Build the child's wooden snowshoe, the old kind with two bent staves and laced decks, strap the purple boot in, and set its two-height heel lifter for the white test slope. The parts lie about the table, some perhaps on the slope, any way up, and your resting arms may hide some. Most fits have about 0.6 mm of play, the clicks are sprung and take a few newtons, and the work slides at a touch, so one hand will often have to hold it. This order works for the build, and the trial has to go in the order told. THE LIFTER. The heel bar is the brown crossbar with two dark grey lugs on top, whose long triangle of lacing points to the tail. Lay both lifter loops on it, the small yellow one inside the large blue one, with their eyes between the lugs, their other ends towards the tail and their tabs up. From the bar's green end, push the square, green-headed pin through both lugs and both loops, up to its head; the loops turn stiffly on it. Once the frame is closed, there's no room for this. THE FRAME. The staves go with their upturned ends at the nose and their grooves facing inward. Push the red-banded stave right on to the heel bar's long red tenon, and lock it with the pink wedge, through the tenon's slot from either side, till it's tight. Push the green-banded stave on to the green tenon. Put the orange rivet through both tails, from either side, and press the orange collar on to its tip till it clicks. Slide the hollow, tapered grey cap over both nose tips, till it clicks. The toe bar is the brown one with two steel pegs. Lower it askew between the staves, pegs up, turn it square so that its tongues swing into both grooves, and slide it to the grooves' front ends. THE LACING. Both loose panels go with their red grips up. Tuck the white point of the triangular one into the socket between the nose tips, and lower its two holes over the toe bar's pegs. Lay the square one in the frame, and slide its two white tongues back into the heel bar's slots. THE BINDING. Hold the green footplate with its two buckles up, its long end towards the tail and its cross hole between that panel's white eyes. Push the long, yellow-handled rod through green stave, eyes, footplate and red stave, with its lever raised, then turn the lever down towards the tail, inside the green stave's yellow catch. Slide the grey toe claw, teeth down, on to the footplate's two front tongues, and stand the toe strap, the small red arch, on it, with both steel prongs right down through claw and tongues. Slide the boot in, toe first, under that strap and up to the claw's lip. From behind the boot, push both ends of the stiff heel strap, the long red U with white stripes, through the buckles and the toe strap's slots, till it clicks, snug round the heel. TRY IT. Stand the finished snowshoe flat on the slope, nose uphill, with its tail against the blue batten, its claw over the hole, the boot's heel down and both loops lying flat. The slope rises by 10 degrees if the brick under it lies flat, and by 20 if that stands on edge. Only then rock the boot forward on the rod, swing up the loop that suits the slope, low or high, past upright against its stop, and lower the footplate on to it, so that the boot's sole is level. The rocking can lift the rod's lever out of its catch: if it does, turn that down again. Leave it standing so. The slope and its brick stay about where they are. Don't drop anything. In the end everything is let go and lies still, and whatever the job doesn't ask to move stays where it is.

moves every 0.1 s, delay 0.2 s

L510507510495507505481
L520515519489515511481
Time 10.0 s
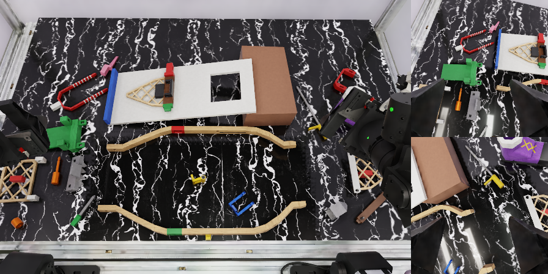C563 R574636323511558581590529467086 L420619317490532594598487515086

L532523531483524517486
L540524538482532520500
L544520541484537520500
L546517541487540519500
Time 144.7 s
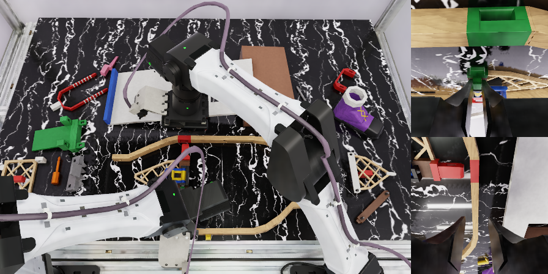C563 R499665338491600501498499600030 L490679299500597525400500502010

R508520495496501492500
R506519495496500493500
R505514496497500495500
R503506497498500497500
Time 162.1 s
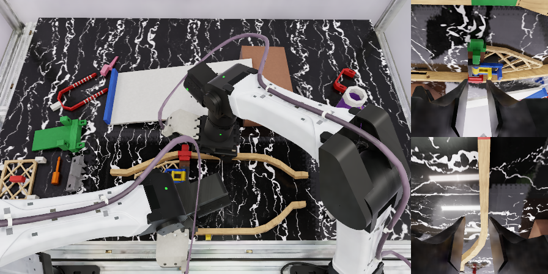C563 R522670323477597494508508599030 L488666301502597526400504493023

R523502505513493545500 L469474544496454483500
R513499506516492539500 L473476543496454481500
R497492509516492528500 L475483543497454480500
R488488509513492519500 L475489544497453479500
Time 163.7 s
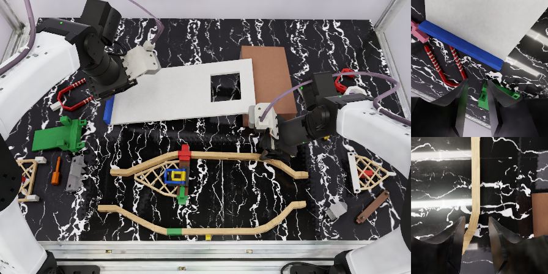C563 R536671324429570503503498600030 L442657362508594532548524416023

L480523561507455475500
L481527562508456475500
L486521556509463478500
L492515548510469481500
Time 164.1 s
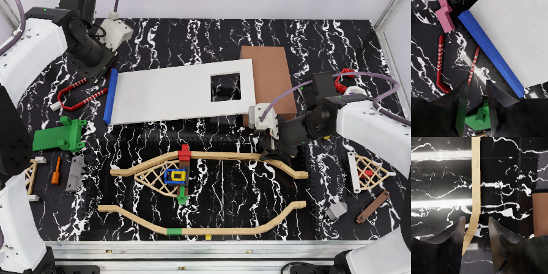C563 R536671324429570503503498600030 L432667376508593537584514448023

L500502536510481486500
L506493529510490490500
L509488523509496492500
L509488520508498494500
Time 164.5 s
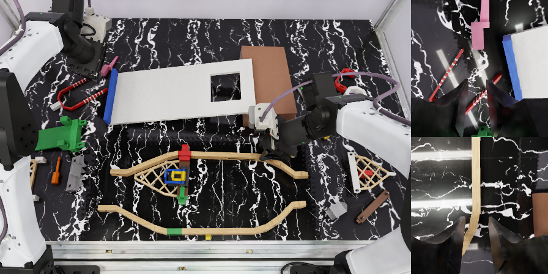C563 R536671324429570503503498600030 L428673383507591540595506470023

L508490518507499494500
L507492518507500495500
L506494515506500496500
L503497510504501497500
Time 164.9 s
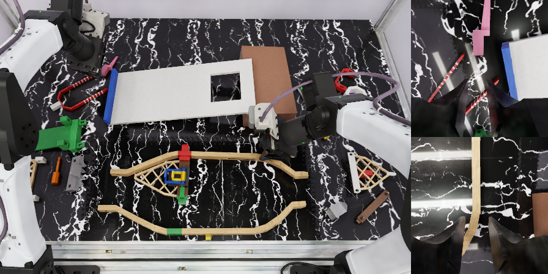C563 R536671324429570503503498600030 L429671386509589544596504473023

L501499505
L500500502
hold
L498500500
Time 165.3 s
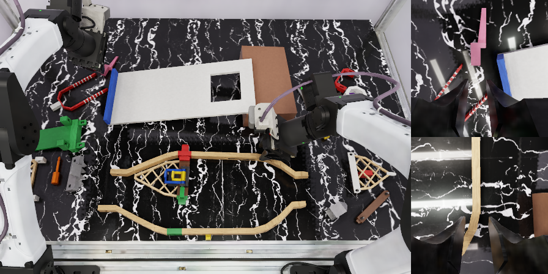C563 R536671324429570503503498600030 L431671388512587547596502473023

L498500499
L498500499
hold
hold
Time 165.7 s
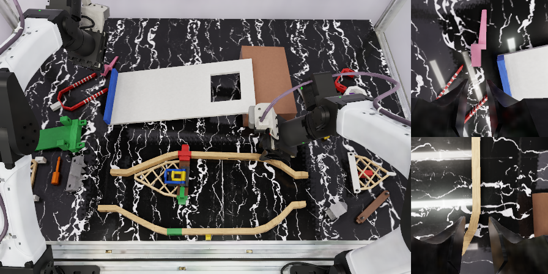C563 R536671324429570503503498600030 L430671388512587547596502473023

hold
R495506500498500499500 L500508502498500502500
R489511499 L500514504497500502500
R487514499497500499500 L500518505496500502500
R486516499497500500500 L500520501495500502500
R488514500497501500500 L500517499496500502500
R490512502 L500512500497500502500
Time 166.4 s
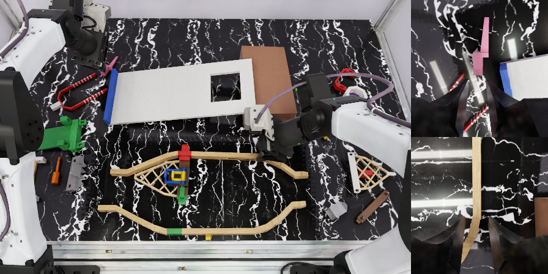C563 R534674324429571502502499600030 L431675391512588546596501473023

R490510502 L501509501
R492509501 L501506502
R492509501 L501508500
R492510500 L501509500
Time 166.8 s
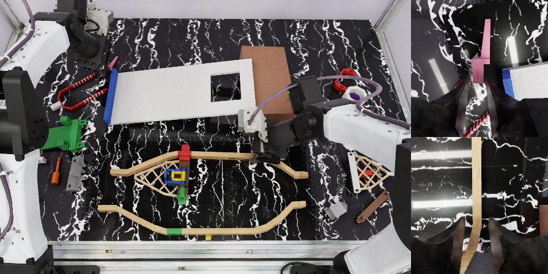C563 R531676324429570502503499600030 L431678392512588545596501473023

R493509500 L501508500
R495508500 L500505500
R497505500 L500503500
R497504500
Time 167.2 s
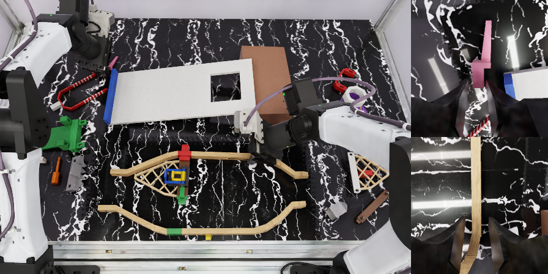C563 R530678325429570502503500600030 L431680392512589544596501473023

R497504499
R498504499
R498504499
R499502499
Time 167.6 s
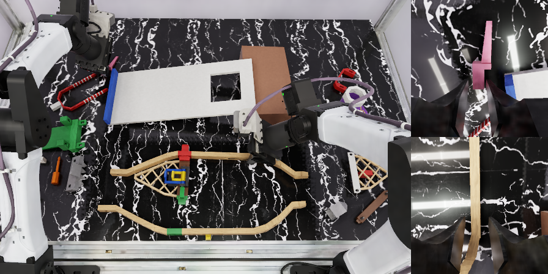C563 R529678325429570502503500600030 L430680393511589544596501473023

hold
hold
hold
hold
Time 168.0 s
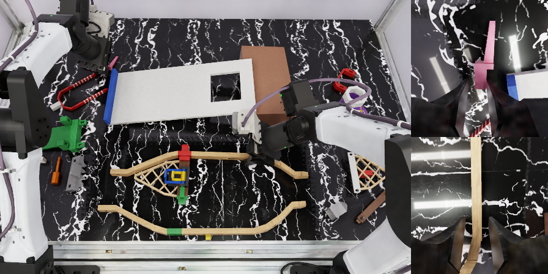C563 R529679324429571502503501600030 L430680393510589544596502474023

hold
R500500500500500500470 L501500499500500500483
R500500500500500500470 L501500499500500500483
R500500500500500500482 L501500499500500500488
R500500500500500500488 L501500499500500500492
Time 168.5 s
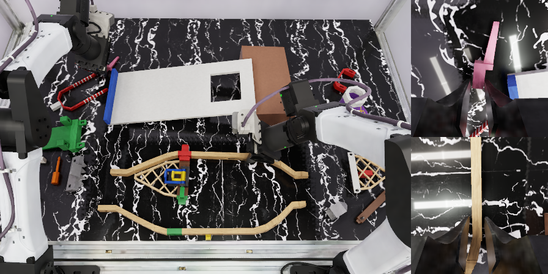C563 R529679324429571502503501600013 L430680393510589544596503474014

R500500500500500500488 L501500499500500500492
R500500500500500500488 L501500499500500500492
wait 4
L501488499
L501476499
L502458497500501500490
L504441496500503500490
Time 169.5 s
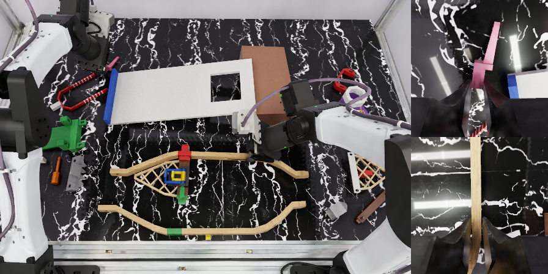C563 R529679324429571502503501600013 L430680392509589544596503474014

L514446481500513501490
L523459463497523502490
L534478441495534502490
L542483433495542500490
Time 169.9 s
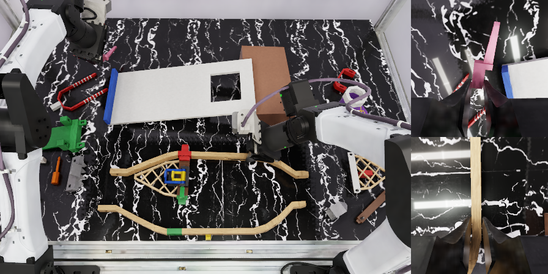C563 R529679324429571502503501600013 L431669392510589544595504470014

L546484433498547498490
L546482440502549496490
L546485442505549494490
L546489442505549493490
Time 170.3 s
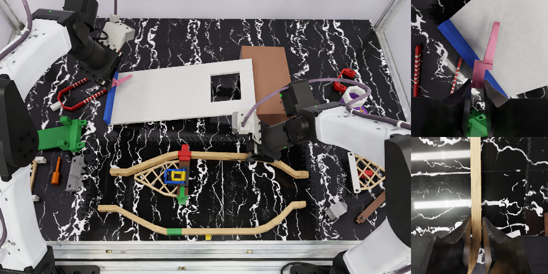C563 R529679324429571502503501600013 L443668367523594526575501433014

L545500443505548491490
L545509446506546490490
L542520450505542489490
L540525454505539489490
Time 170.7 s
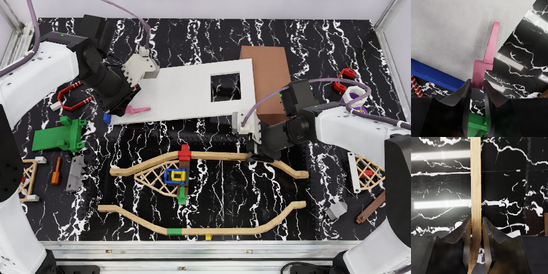C563 R529679324429571502503501600013 L455670347535593513538498408014

L534519467506532489490
L530513476506526489490
L521501490506516490490
L516496496504510492490
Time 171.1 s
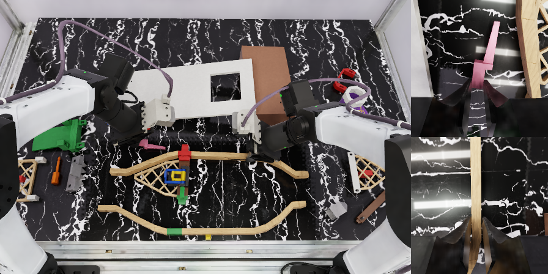C563 R529679324429571502503501600013 L463680333542591500506497400014

L511495497501506494490
L509495496500504495490
L507495495499503495490
L507495495499503495490
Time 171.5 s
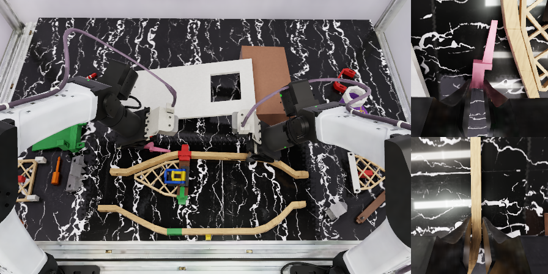C563 R529679324429571502503501600013 L465680333544590501500502400014

L506496495499502496490
L504496496499502497490
L502496498
L501497499
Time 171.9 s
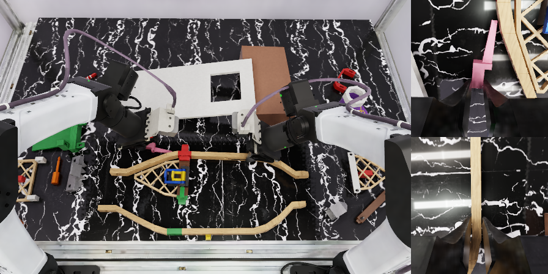C563 R529679324429571502503501600013 L466680332547588500498501400014

L501497498
L501498498
L501498498
L500499498
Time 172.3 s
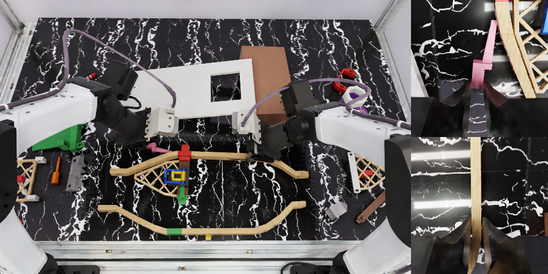C563 R529679324429571502503501600013 L467680332548588500497502400014

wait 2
L504500499499498500490
L507500499500496500490
L509500499500495500490
L511500498500495500490
L511501499501494501490
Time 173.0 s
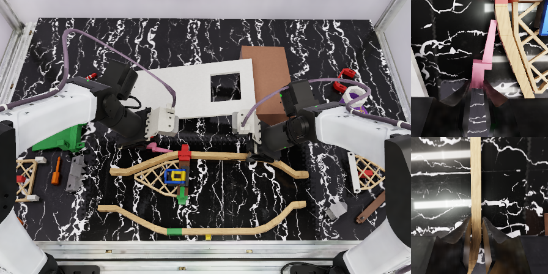C563 R529679324429571502503501600013 L468679332548588500498501400014

L510503500501493501490
L506504501501494502490
L502504501501495502490
L498505502501496503490
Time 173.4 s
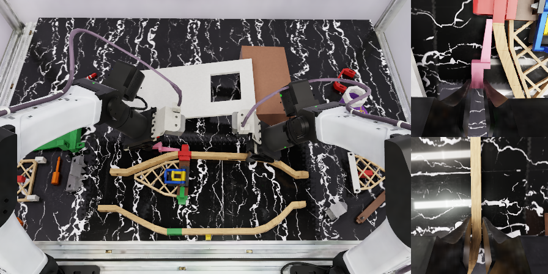C563 R529679324429571502503501600013 L472678331550587502501501400013

L497505502501496503490
L497505502502497503490
L497505502502497503490
L498504503502497503490
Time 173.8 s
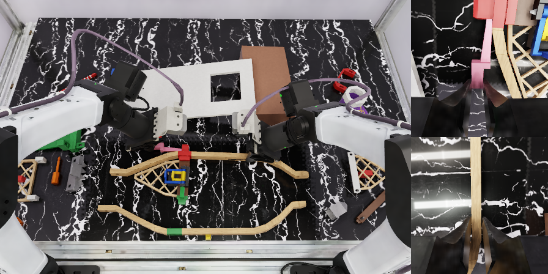C563 R529679324429571502503501600013 L472678331550587502503501400013

L498503503502498503490
L498502504
L498502504
L498501504
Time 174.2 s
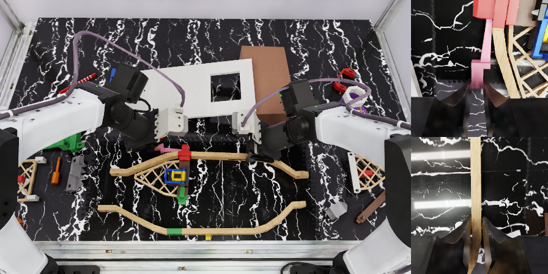C563 R529679324429571502503501600013 L472679330548588503504501400013

L498501503
L498501502
L498501502
hold
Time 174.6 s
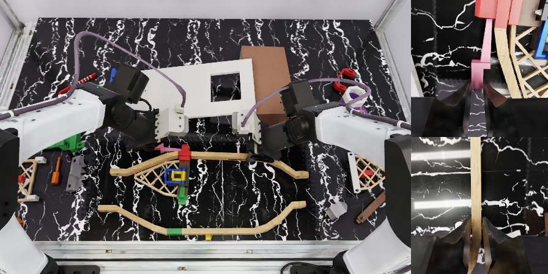C563 R529679324429571502503501600013 L472679331547588504504503400013

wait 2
L499501501498504499490
L499502501496508498490
L500501500496508498490
L501501501496506498490
L502500498496504497490
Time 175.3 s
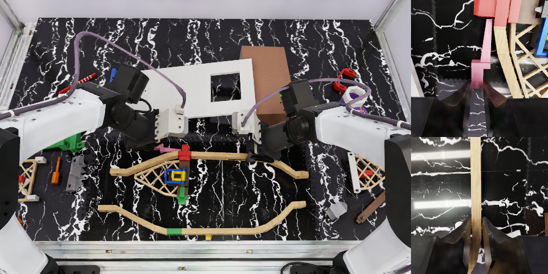C563 R529679324429571502503501600013 L471679331547588503502503400013

L504499498497503497490
L504499499497502497490
L504499500497502497490
L503500500498502498490
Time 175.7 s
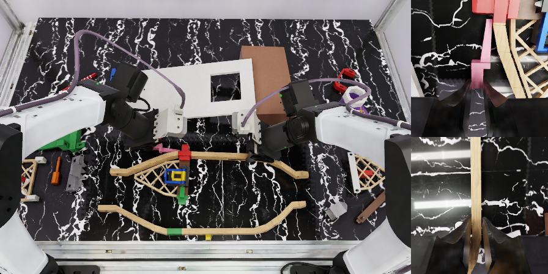C563 R529679324429571502503501600013 L471680331547588501499501400013

L502500499
L501501498
hold
hold
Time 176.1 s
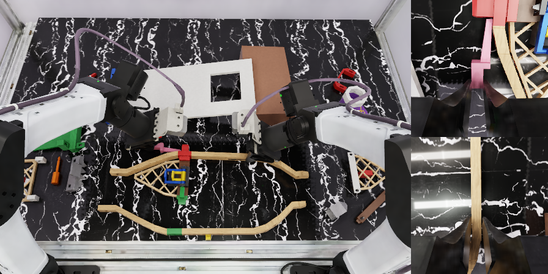C563 R529679324429571502503501600013 L472680331549587499498500400013

hold
L502500500
L503501500498500500490
L505501500
L506501500
L505500499
L503499500
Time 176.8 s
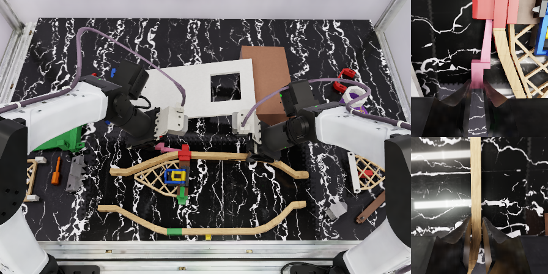C563 R529679324429571502503501600013 L472680332549587497497498400013

L502499500
L502499500
L502499500
L502500500
L502500500
L502500500
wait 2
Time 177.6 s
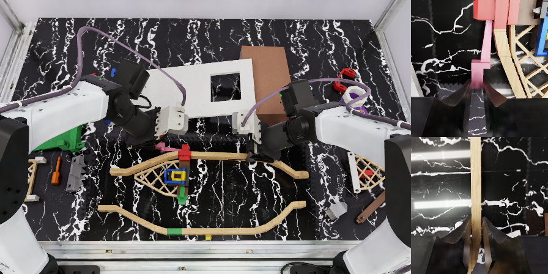C563 R529679324429571502503501600013 L472680332549587497498498400013

hold
hold
hold
hold
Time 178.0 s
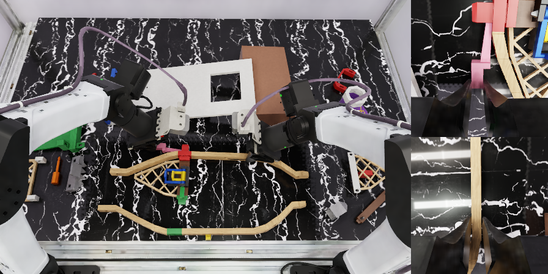C563 R529679324429571502503501600013 L473680331549587497498497400013

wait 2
R497498500500499501490 L508498502502501498490
R494497500501498502490 L516495502502502495490
R494497500501498502490 L519495501502502495490
R494497500 L520495501502501495490
R495497499 L519495500501501495490
R496497499 L519495500500500495490
R496497499 L519495500500501495490
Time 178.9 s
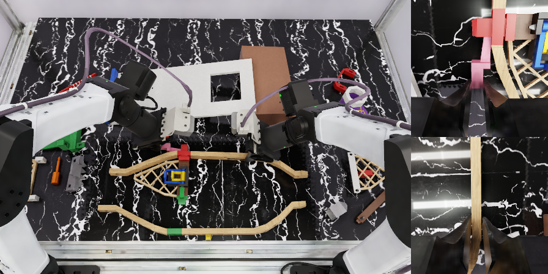C563 R529679325429571502503500600013 L477680331550587498497499400013

R497498499 L521495500500501495490
R497498499 L521495500501501495490
R497498500 L521495500501501495490
R495496499500499503490 L522493500502502494490
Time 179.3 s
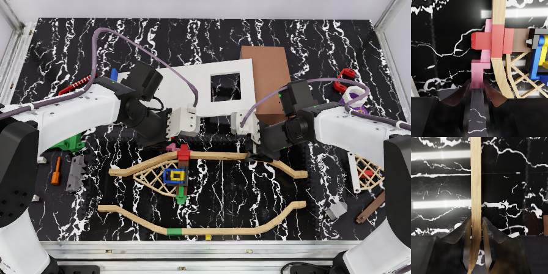C563 R529679325429571502502500600013 L480680331550587497498498400013

R492495499500498504490 L525491501502503492490
R492495500500498504490 L525491501502504491490
R493495500500498504490 L525491501502504491490
R495496500500498503490 L520493501502503493490
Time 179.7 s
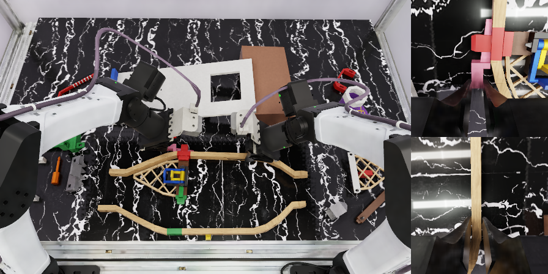C563 R529679324429571502502500600013 L480680331549587498498498400013

R496497500500499502490 L517494501501503494490
R498498500 L514495500501502495490
R499498500499500501490 L512496500501502496490
R501499500 L509497500501501497490
R502500500499501500490 L506498500500501498490
R503500500 L504499500
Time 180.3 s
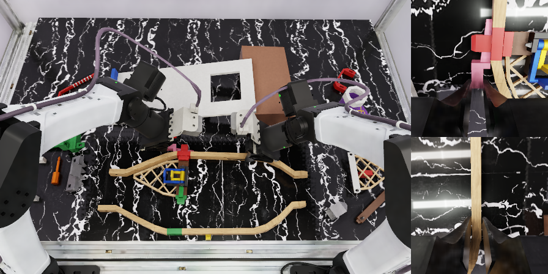C563 R529679324429571502502500600013 L480680331549587497498498400013

R503500500 L504499500
R503500500 L505499500
R503500500 L505499500
R503500500 L505499500
R502500500 L505499500
L505499500
L505499500
L504499500
L504499500
L504499500
L504499500
L504499500
L503499500
L503499500
L503499500
L502499500
L502499500
L502499500
L502499500
L502499500
L502499500
L502499500
L502499500
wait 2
L501499500500499500515
L501499500500499500515
L501499500500500500513
L492502499500498504500
